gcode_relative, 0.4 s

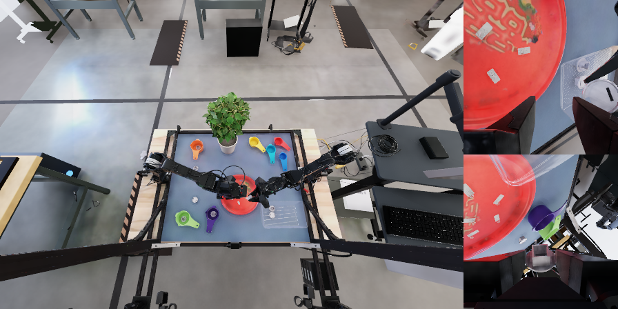R -140 -84 139, -30 83 -47, -78 7 63, 33. L -130 -24 136, -9 -62 -78, -5 -78 62, 28. Camera -301 19 1035, 43 0 -90, 0 -100 0

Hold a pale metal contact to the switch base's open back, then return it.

T1 G91 G1 X-0.6 Y0.3 Z0.8 A-13.9 B-5.0 C0.8 S0.0
T2 G91 G1 X2.7 Y14.3 Z-16.3 A3.4 B-9.7 C-13.5 S27.9
